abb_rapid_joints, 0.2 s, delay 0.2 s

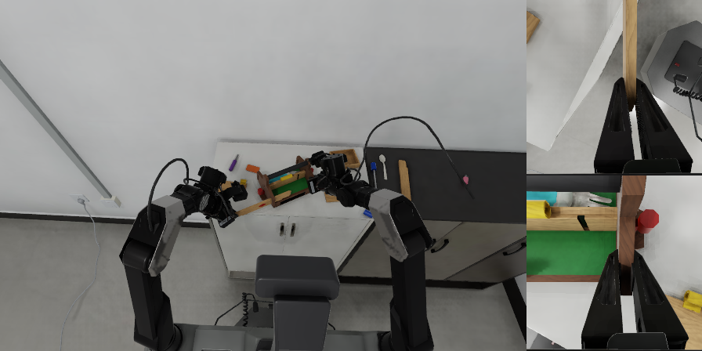R joints 25 125 -86 2 0 -3, 489 -104 76, 65 33 -68, 45 -89 0, 10. L joints -19 109 -70 24 -20 41, 345 154 64, 23 -45 -86, -89 -45 0, 7. Camera -84 50 927, 56 2 -83, 3 -100 0
T_ROB_R: MoveAbsJ [24.6,124.9,-86.0,1.7,0.0,-2.9], vmax, fine, tool0;
T_ROB_R: g_MoveTo 9.9;
T_ROB_L: MoveAbsJ [-18.9,109.4,-69.6,24.3,-20.0,40.6], vmax, fine, tool0;
T_ROB_L: g_MoveTo 6.9;

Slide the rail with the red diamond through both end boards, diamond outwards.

T_ROB_R: MoveAbsJ [24.6,125.7,-87.6,4.6,0.0,-2.9], vmax, fine, tool0;
T_ROB_R: g_MoveTo 0.0;
T_ROB_L: MoveAbsJ [-20.9,111.4,-73.0,25.7,-18.8,38.8], vmax, fine, tool0;
T_ROB_L: g_MoveTo 3.2;
